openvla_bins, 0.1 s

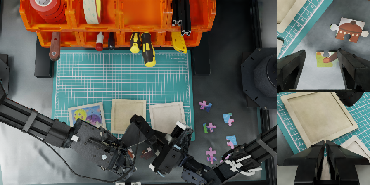R 40 117 731, -64 -47 61, 52 -85 -10, 0. L -74 176 742, -4 18 98, 64 76 -11, 41. Camera 790, 3 -19 -98

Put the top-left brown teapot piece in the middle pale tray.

128 128 128 128 128 128 0 128 131 129 128 127 126 187
